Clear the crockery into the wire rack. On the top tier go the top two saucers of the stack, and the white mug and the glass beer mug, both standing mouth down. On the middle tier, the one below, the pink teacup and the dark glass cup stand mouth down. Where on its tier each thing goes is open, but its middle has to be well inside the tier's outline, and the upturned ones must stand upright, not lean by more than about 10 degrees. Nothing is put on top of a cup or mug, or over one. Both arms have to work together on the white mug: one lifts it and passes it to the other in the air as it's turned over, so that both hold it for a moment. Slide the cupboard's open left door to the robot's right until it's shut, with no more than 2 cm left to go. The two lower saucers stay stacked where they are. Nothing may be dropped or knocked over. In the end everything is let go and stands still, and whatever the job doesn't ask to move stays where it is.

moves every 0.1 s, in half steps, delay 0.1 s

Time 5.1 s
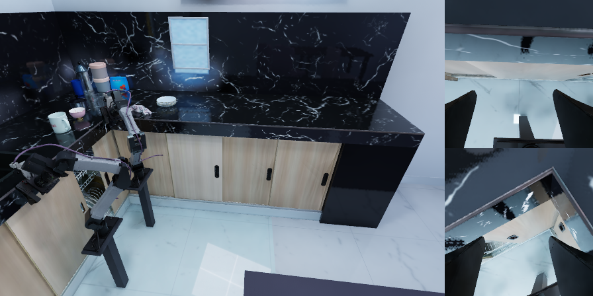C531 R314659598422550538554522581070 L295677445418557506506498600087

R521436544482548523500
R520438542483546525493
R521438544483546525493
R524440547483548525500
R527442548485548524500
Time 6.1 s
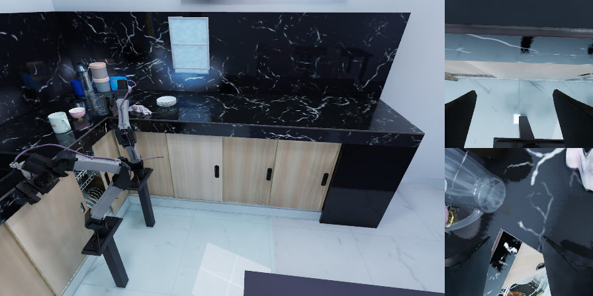C531 R324641619444544570579554530055 L295677445418557506506498600087

R545454550490548527494
R548456549490548527500
R551456546493548528500
R554458547493548528490
R556462546493548528490
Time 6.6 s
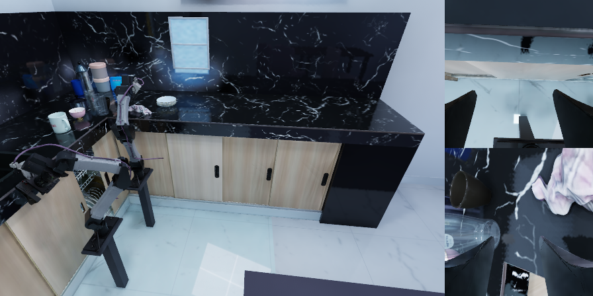C531 R334635632462544581573568497046 L295677445418557506506498600087

R560464545494548527494
R563468542494548527500
R566470539494548527500
R567472536496548527500
R570474533496548527491
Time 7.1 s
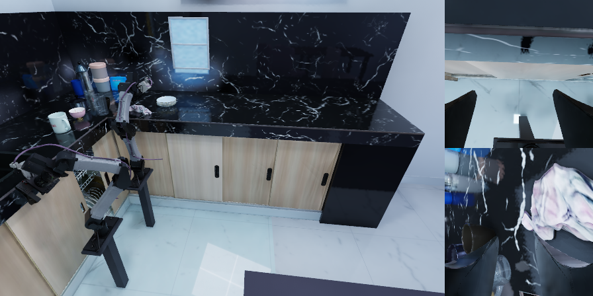C531 R345632640479545587559577474041 L295677445418557506506498600087

R574478530496548527491
R577480527496548527495
R578482524498548526500
R579486520498548526500
R577490516498548526500
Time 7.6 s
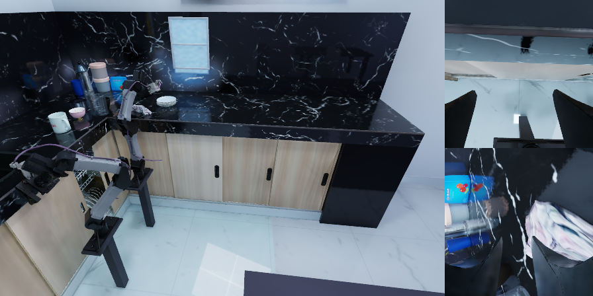C531 R362631647500550587532582453032 L295677445418557506506498600087

R578494512496548527491
R579496509496548525491
R556492504499534517495
R551494502501532515500
R547494497500530513500
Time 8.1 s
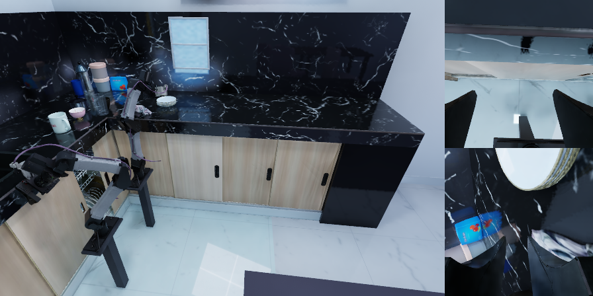C531 R374633649513556582508582443024 L295677445418558506506498600087

R549496496500530513500
R538494500503524508500
R531496498503520508500
R528498495500518506500
R530500494498518507500
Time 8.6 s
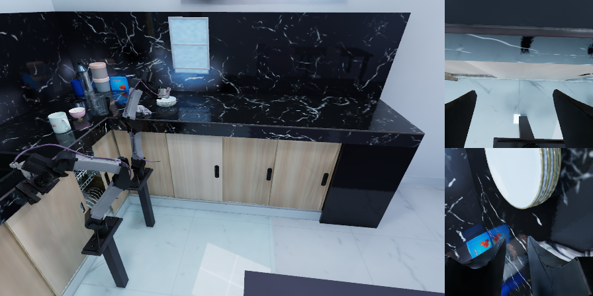C531 R381634648520559579493581442024 L295677445418558506506498600087

R528500497500518506500
R527496497501516504500
R526498495501516504500
R525498494501516504500
R522498497501514502500
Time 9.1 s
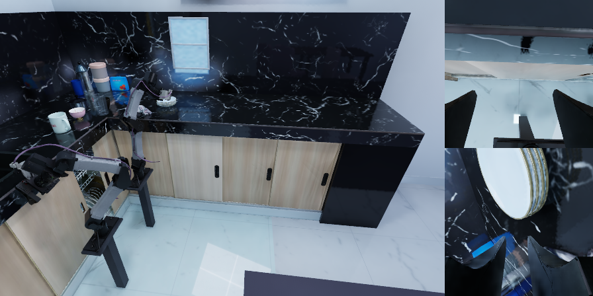C531 R385636648523561576485579441024 L295677445418558506506498600087

R516498497501510502500
R512496498500508500500
R510496499500506500500
R509492501503506497500
R508492499503506497500
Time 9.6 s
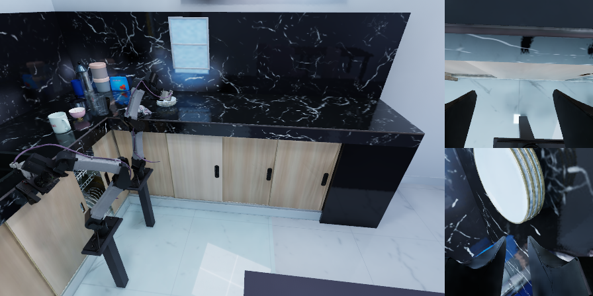C531 R386636648524562574482578440024 L295677445418558506506498600087

R506494498
R500494494
R498494494
R496492495
R496494495
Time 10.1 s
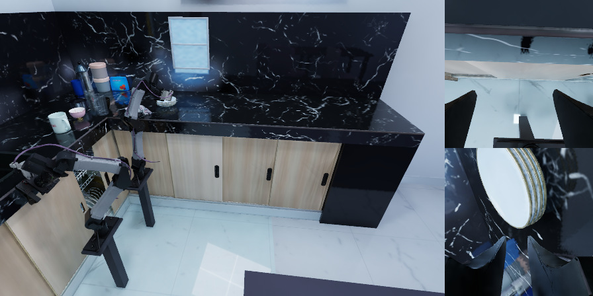C531 R387636648526562574480578441024 L295677445418558506506498600087

R497494497
hold
hold
R499512504499500503500
R501522508495500504500
R501532508491500505500
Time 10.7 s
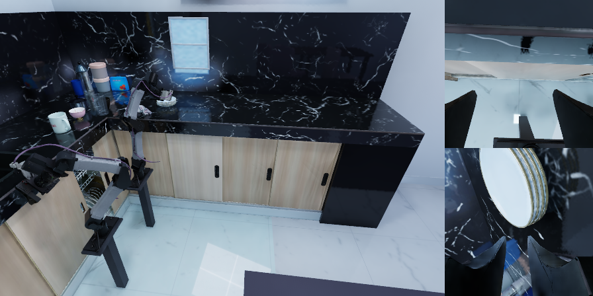C531 R387636648527562574480579441024 L295677445418558506506498600087

R501526510491500505500
R501524510493498504500
R500524513493498504500
R499528515491498505500
R498524513493498504500
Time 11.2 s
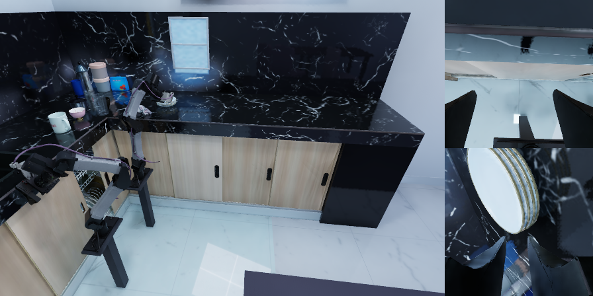C531 R388640648526565572478576439024 L295677445418558506506498600087

R499526515493498504500
R499528515493498504500
R497520510494498502500
R495510504
R494504502
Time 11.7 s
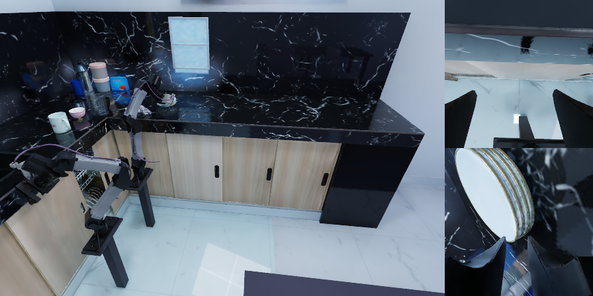C531 R389643650524568569477574436024 L295677445418558506506498600087

R494504502
R494504502
R494504502
R494504502
R496504501
R498504501
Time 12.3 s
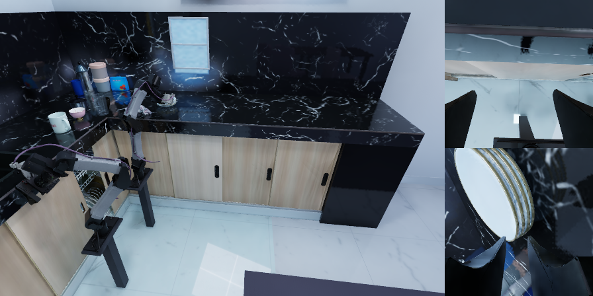C531 R388643650524568569477574436024 L295677445418558506506498600087

hold
hold
hold
hold
R503506508
R503512514
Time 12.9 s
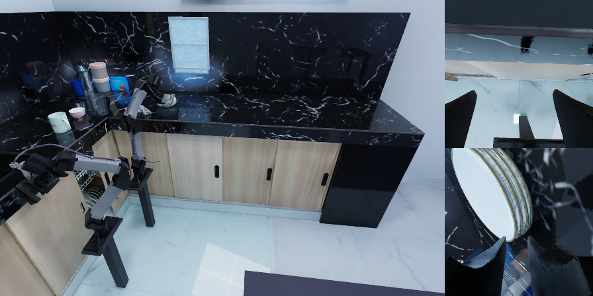C531 R388644650524568569477573436024 L295677445418558506506498600087

R503516516
R503512509
R503508508
R503506509
R503506509
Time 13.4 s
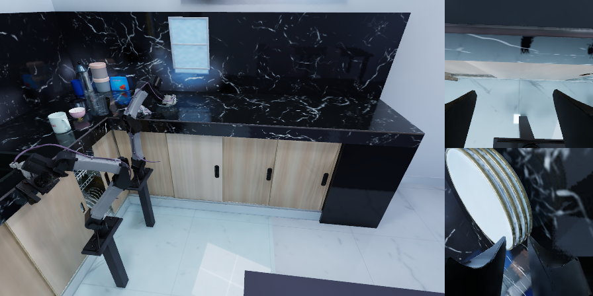C531 R388647653524568569478573435024 L295677445418558506506498600087

R505508509
R505506509
R503504508
R502504506
R502504506
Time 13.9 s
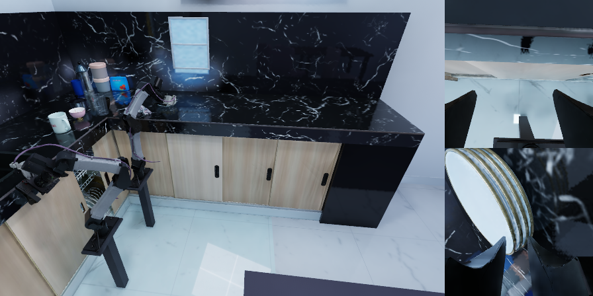C531 R389648654524568569478573436024 L295677445418558506506498600087

R502504506
R502504506
R502504506
R503504503501500502476
R503504503501500502476
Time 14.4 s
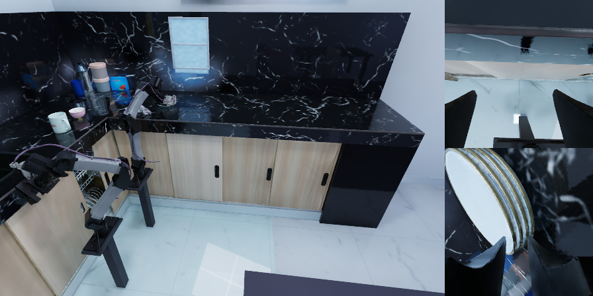C531 R389648655524568570478574436019 L295677445418558506506498600087

R503504501498500501487
R502504499498500501487
R502504499498500501487
hold
R502504499
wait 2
R500496500
R497490499
R499484498
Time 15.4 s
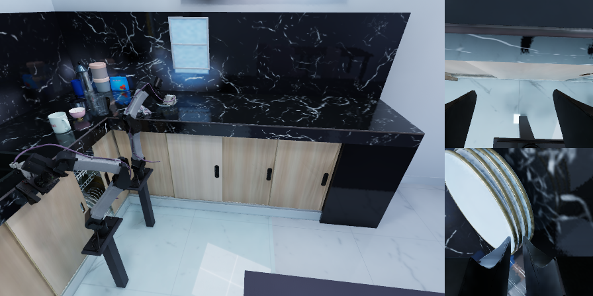C531 R389648654524568569477573436013 L295677445418558506506498600087

R502480499
R500482494
R497484491
R493484485
R491484480
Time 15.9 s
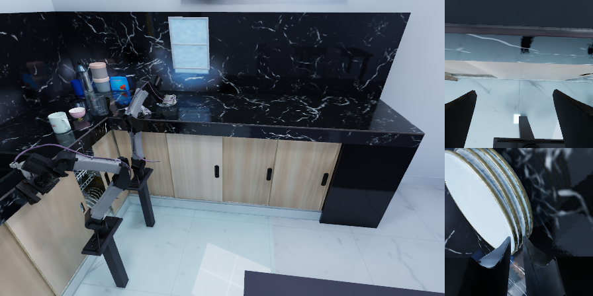C531 R388647654523570568476572434013 L295677445418558506506498600087

R489482474
R488482470
R490482476506498498520
R491484480506498498520
R493484485506498498516
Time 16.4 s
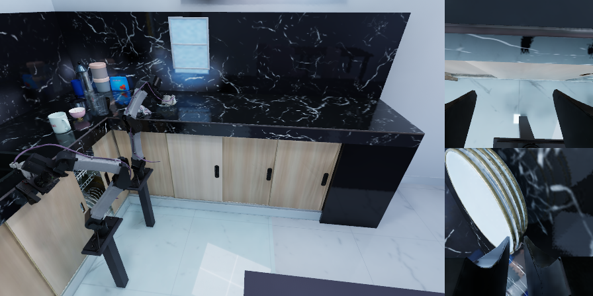C531 R388646651523570568476572434023 L295677445418558506506498600087

R494486489506498498500
R495486491506496498500
R493486492506496498500
R496494499
R499504509
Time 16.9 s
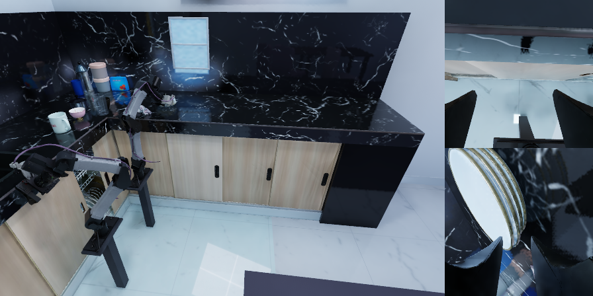C531 R387646650523569569477572435031 L295677445418558506506498600087

R503512516
R506514517
R505508513
R503502508
R500500506
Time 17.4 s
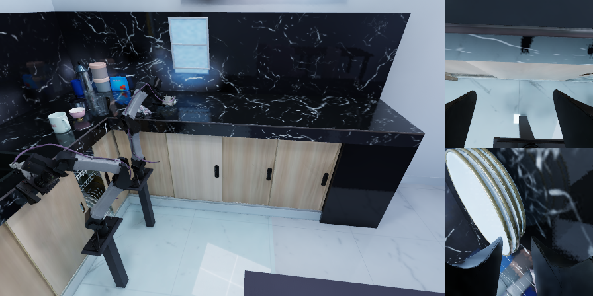C531 R388648651523569569477573435031 L295677445418558506506498600087

R500500506
R499496504
R501496504
R501496502501500497468
R501498502499500498468
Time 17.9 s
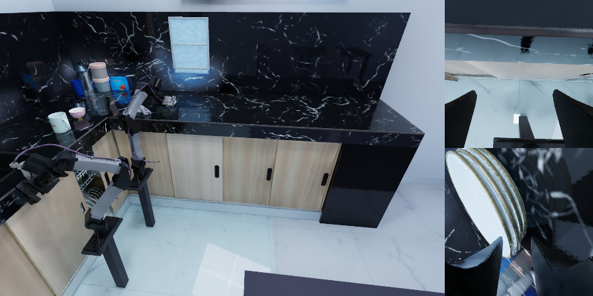C531 R388648652523568570477573436023 L295677445418558506506498600087

R497500499498500501486
R499504498498500501486
R500504500498500501486
R500490500502500499490
R500474500506500498490
R501460502509500497490
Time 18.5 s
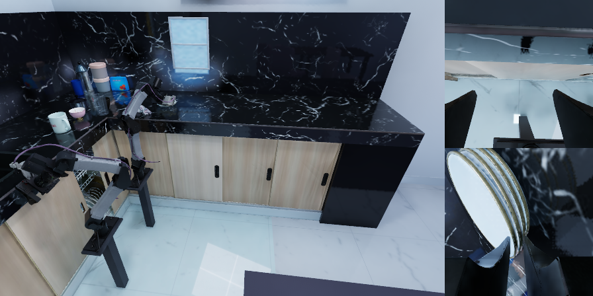C531 R388647652523568570477574436014 L295677445418558506506498600087

R505452509515500495490
R506446513517500494490
R506440511519500494490
R506448511519502494490
R505462509515502495490
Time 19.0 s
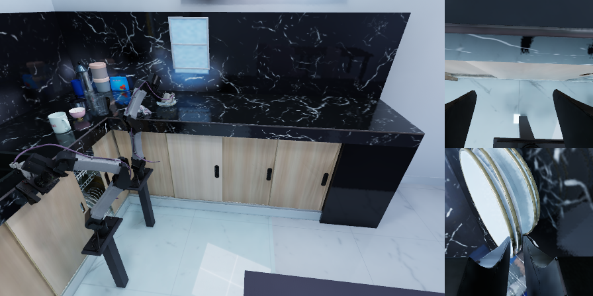C531 R388641651524565572479576438013 L295677445418558506506498600087

R505472509511502496490
R505472509511502496490
R503474509512500498490
R503476509510500499490
R503480508510500499490
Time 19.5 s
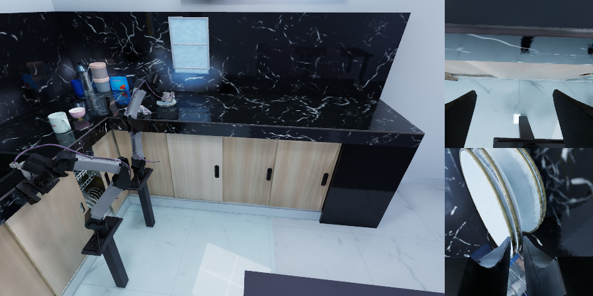C531 R388639652525563573480577440013 L295677445418558506506498600087

R504484505508502497490
R501494502
hold
R499500496
hold
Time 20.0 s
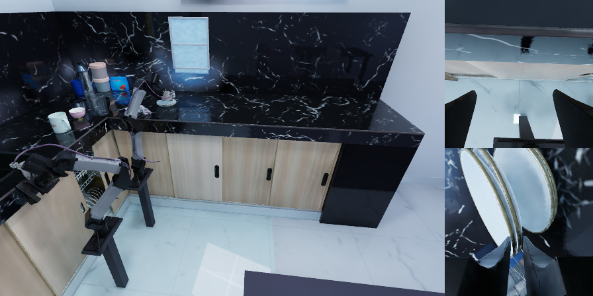C531 R389637653526560575480580443013 L295677445418558506506498600087

R499500496
R498498494
R498494494
R496492493
R496492495
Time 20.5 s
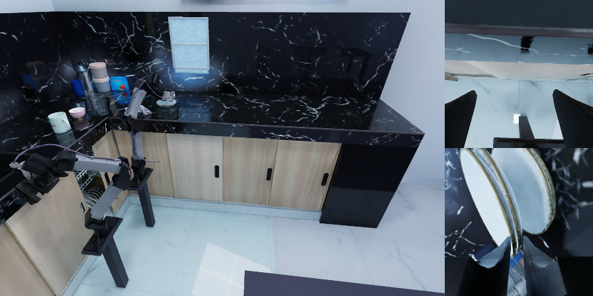C531 R389638653526561575480579442013 L295677445418558506506498600087

R497494497
R497494497
R497496499
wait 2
R471488495504490499490 L501490504492504503493
R442478490508480497490 L501482508485510505493
R432474487508478497490 L503476508483512506500
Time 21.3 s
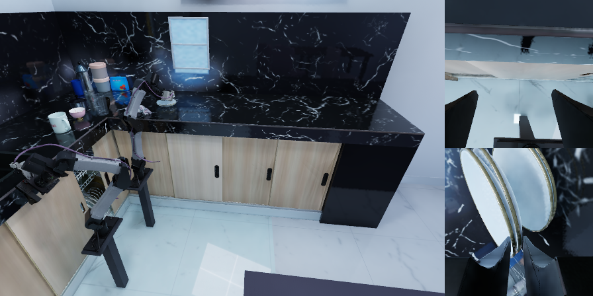C531 R387637653525560576481580443013 L295677445419558506507499600082

R421472480510474499490 L502468506480512509500
R419474479510472499490 L502460506476512510500
R413476481510468499490 L503456509475514513500
R440490491504476499490 L503462503479508512500
R444498491502476499490 L504462501479508512500
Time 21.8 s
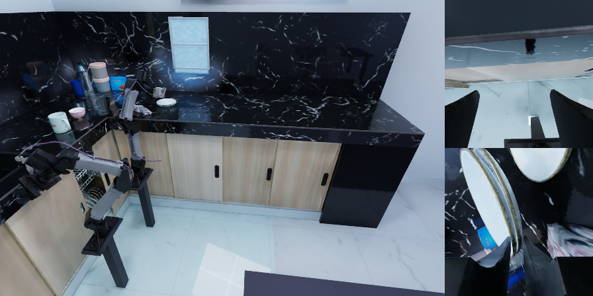C531 R369628647512551585493586449013 L295674448417556508516510598081

R440500491502474499490 L503460501479510512500
R426494481506468498490 L503454503475512515500
R442494484506474498490 L503462503480510511500
R442494479504474499490 L505460503481510513500
R438498479504470499490 L503458503479510513500
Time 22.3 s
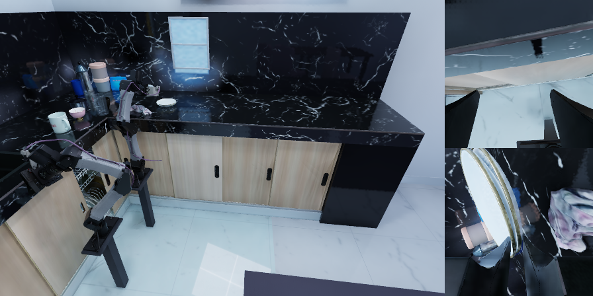C531 R358625642502547588500588453013 L296670449416553508521519596081

R428498476504466499490 L504454507477512514500
R425496466504464499490 L504450507475514515492
R425492460506462498490 L503450503474512517492
R430496462506464498490 L503454503476512517500
R431500460506462498490 L503454503476512517500
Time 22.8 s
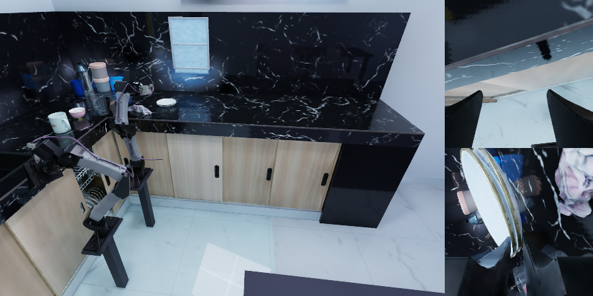C531 R345621633484540590510591461013 L296665452414549510528531591073

R431500458504462499490 L499448504474514517500
R438502466504464499490 L499448504477512518500
R439504464504462499490 L497448503477512518500
R440506459503462497490 L493448504475514519500
R446508466501464497490 L493452504479512518500
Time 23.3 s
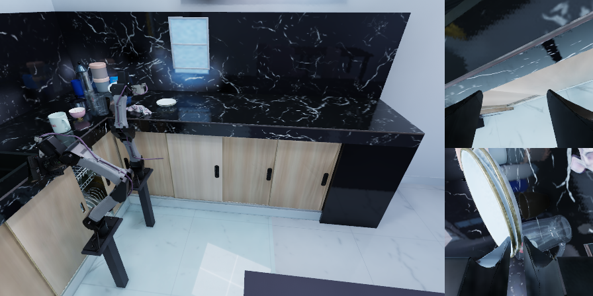C531 R332617621464533587517594471013 L296660454412545514535544583073

R447508461501462497490 L490452508476514517500
R445510457501460497490 L487452511476516517500
R451512468499464498490 L485456507480512515500
R452512464501462497490 L484456510478512516492
R448514459501458496490 L482454517476516517493
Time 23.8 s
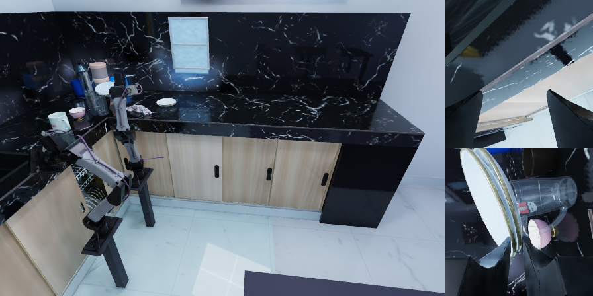C531 R322616608443528577523596482013 L295654458410540520541557572069

R456516471499466496490 L484458510480512515500
R457518468499462496490 L482458510478512516500
R454518463498460494490 L481454519477516518500
R447520450498450494490 L478448529473520520500
R446522447498446494490 L477450531473520520500
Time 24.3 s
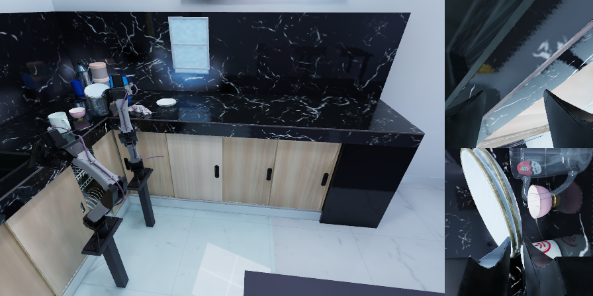C531 R316616597427526563526596491013 L292649462410536526544567560066

R450524447500448494490 L476452534471518520500
R450524447500446494490 L476454536471518520500
R451526449497446492490 L477456537471518520492
R452528451497446492490 L477456539472516522492
R450528452497446492490 L479458545472518522495
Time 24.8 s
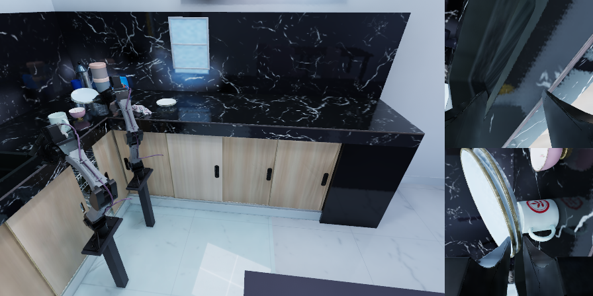C531 R308617582410526535529596503013 L288644472412533535546580540060

R449530454497446491490 L481458549472516522500
R449530454499446490490 L484460552472516522500
R447530455501446491490 L486460553472516522500
R443534456501446489490 L489462554472516522500
R440538459500448487490 L491460556474516524500
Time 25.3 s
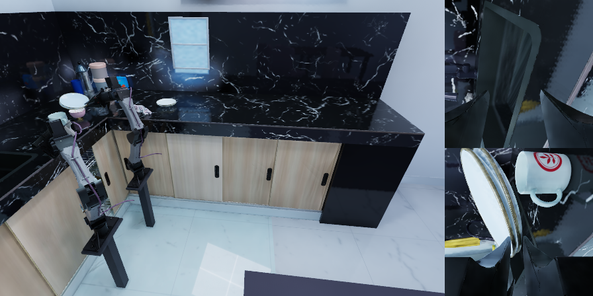C531 R303618569403525503526595516013 L285641485416532543542589517058

R437542458500448487490 L495462561474516524492
R437544456502448489490 L500462563475516525492
R435550452504446488490 L505464566475516525495
R434554449504446488490 L509466564475516525500
R438556449504450488490 L514466559477514525500
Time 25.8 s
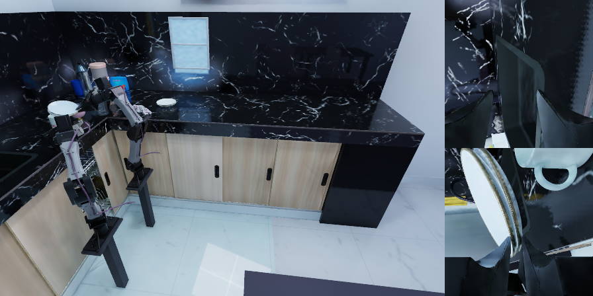C531 R293623559409530473523593527013 L285640502420532550533594494050

R445558455504456488490 L515462550482510523500
R452556464502464489490 L512464540486508522500
R463544477501474489490 L505468521492504515500
R468540479501478489490 L506472517494502515500
R470538481499480490490 L508472518496504512500
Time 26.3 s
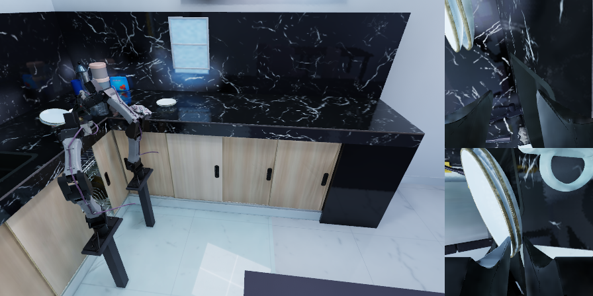C531 R287629551418535455519592536013 L288638512421530554523595479050

R472538480499482490490 L510474522496504512500
R471538484499484490490 L506476519497502510500
R470538487499484490490 L506474517497502510500
R470538487499484490490 L505472515499502511500
R470538487498484488490 L507472515499502511500
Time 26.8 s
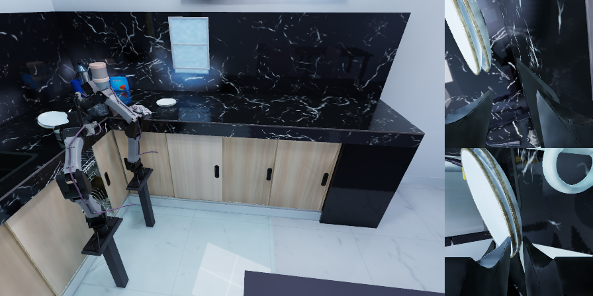C531 R285631548421536451517591538013 L289638516422530555518595474050

R471538484498484488490 L507476515499502509500
R475534487497486491490 L504478511500502506500
R480530492497488491490 L502478506502500506500
R481526494497490491490 L501474502504500505500
R483524493497490491490 L500474500504500505500
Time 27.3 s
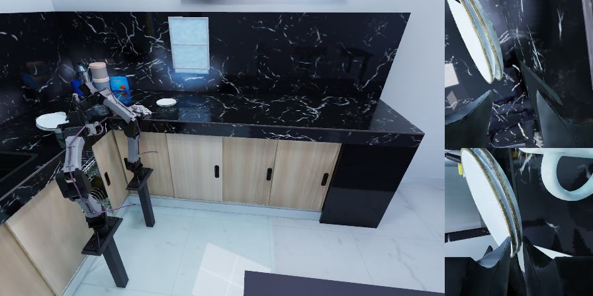C531 R283633547423537448517590540013 L290638518422530556515595471050

R484524495495490491490 L500474500506500504500
R485522494495492491490 L500478500506500504500
R488520496496492493490 L500482500
R490516497498496494490 L500490500
R495510497 L500494500
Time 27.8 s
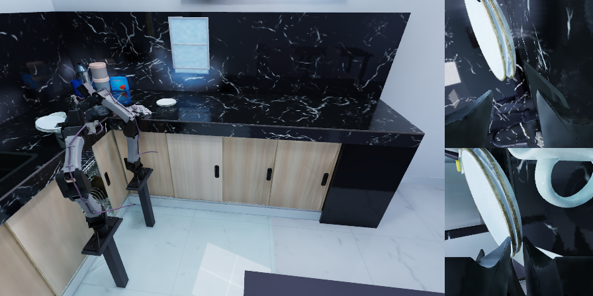C531 R282636546426539446519590539013 L290635518422527556514595473050

R497504499
hold
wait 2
L486504513499500503500
L472508522497498505500
L474516522495500504500
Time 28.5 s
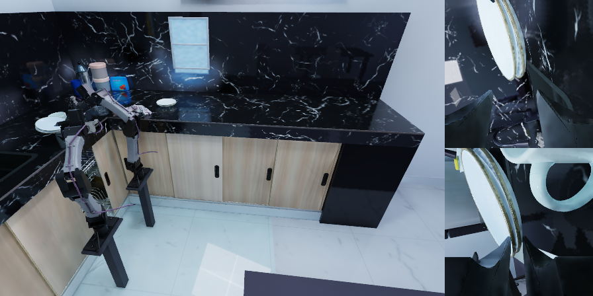C531 R281636546427540445519590539013 L289633520421523557511596476050

L471526520490500501500
L471530520490500501500
L470534525490502501500
L476536523489502499500
L481538519489504498500
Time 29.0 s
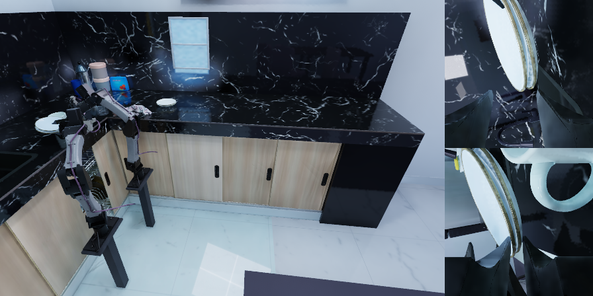C531 R281636546427540445519590539013 L284633523419521555508597475050

L481534519490504497500
L480534517492504496500
L484534516492504496500
L486534515492504496500
L486534515492504496500
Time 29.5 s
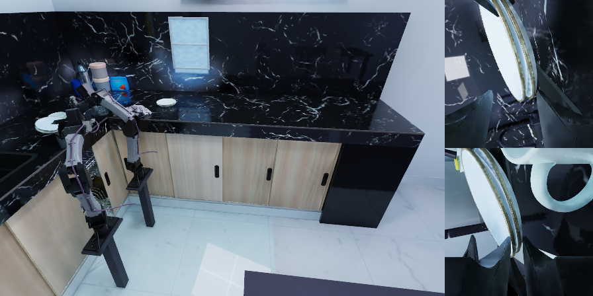C531 R281636546427539445519590539013 L282634525419521555508596475050

L486532515492504494500
L487532513492504494500
L491528511494504496500
L494522506494502496500
L495522504494502496500
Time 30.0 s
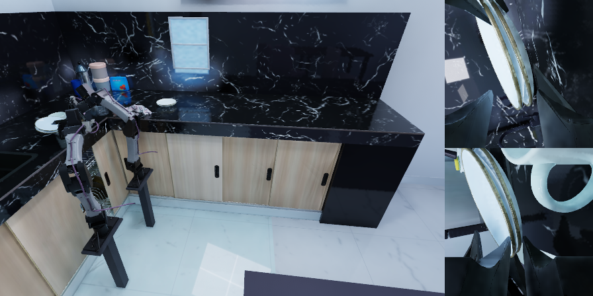C531 R281636546426539445519590539013 L280635526419522555508596473050

L495522504495502497500
L496520501495502497460
L497520503495502497460
L499512503497502499469
R504502499 L504500505502504499485
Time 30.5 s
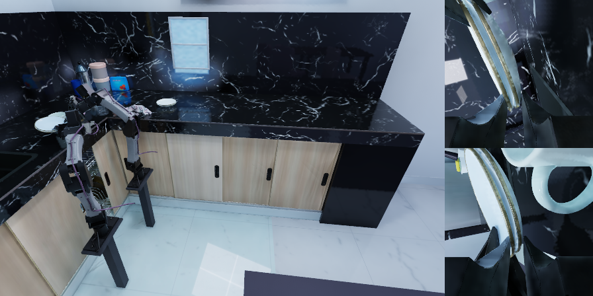C531 R281636546426539445519590539014 L279638526419525553510595471015

R504502499 L504500505502504499485
R504502499 L504498505502504499485
R504500499 L503498503
R504500499 L503498503
R503500497 L503498501
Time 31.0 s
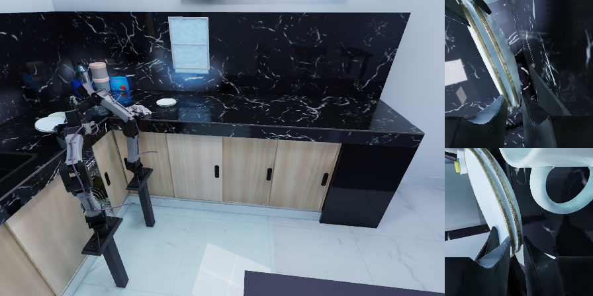C531 R281636546426540446520590539014 L279638526420525554510595471015

R503498497 L502496499
R503498497 L502496499
R503498497 L502496499
R503498497 L502496499
R503498497 L500496500
R503498497 L502496499
R503498497 L502496499
R503498497 L502496499
R503498497
R503498497
R503498497498498501523
R503498497498498501523
R500500500500500500518
R491506511504508499500 L496496493
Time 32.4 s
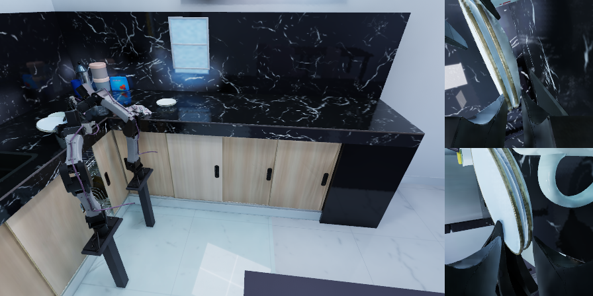C531 R282635544428538441517591538035 L280638527422525557510595471015

R488506515504510499500 L495496491499494503490
R488506515504510499500 L495496491499494503490
R501500521504508499500 L497496492
R512494528504508499500 L497496492
R524484532503506501500 L497496492
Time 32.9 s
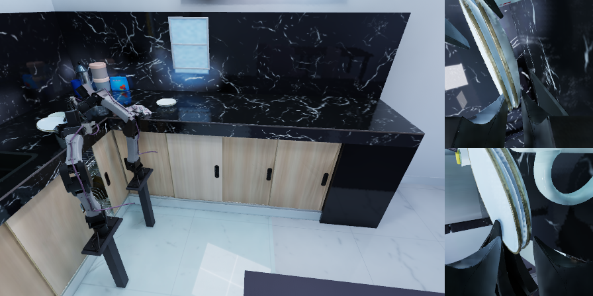C531 R283636545429540442520590538035 L280638527421525556509595471014

R525474531504502507500 L498498494
R526472527503498508500 L499498496
R524474526503496508500
R516474528511504515507 L515496506504506499490
R509472533522512522507 L532496512508512497490
